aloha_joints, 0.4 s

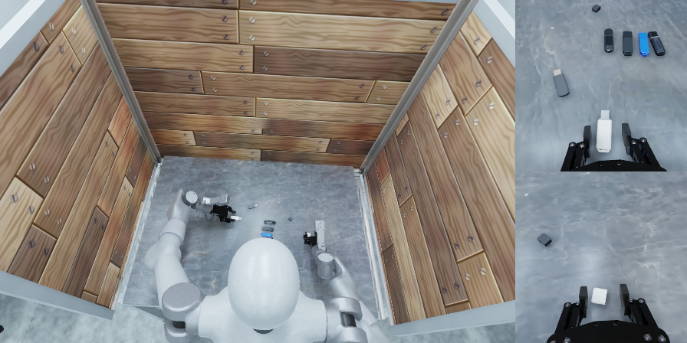R joints -15 37 -20 -109 43 28 -24, 427 -237 36, 76 7 -64, 11 -99 2, 39. L joints -52 27 62 -31 -24 -17 -72, 500 159 40, 4 -78 -63, -100 -5 0, 38. Camera -88 34 1356, 55 1 -84, 5 -100 3
[-0.900, 0.464, 1.073, -0.544, -0.417, -0.301, -1.265, 0.53, -0.253, 0.643, -0.342, -1.906, 0.745, 0.497, -0.424, 0.55]

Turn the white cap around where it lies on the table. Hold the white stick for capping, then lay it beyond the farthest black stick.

[-0.908, 0.471, 1.099, -0.547, -0.422, -0.299, -1.260, 0.53, -0.259, 0.443, -0.344, -1.913, 0.715, 0.510, -0.649, 0.53]
